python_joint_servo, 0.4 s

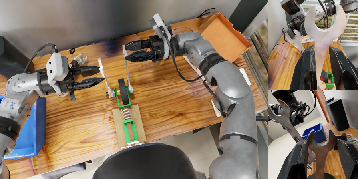R joints -71 -42 68 52 94 7 79, 358 -44 174, 9 100 4, 89 -6 -45, 39. L joints -89 68 -97 14 -93 -18 -64, 304 43 204, -3 -99 -11, -100 2 5, 20. Camera 87 15 698, 30 -8 -95, -27 -96 0
right.servo_j([-1.236, -0.737, 1.190, 0.910, 1.647, 0.116, 1.373])
right.gripper.move(0.039)
left.servo_j([-1.557, 1.192, -1.695, 0.250, -1.618, -0.308, -1.116])
left.gripper.move(0.020)

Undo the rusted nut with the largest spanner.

right.servo_j([-1.273, -0.818, 1.187, 0.808, 1.650, 0.172, 1.308])
right.gripper.move(0.000)
left.servo_j([-1.543, 1.258, -1.690, 0.163, -1.568, -0.385, -1.065])
left.gripper.move(0.000)
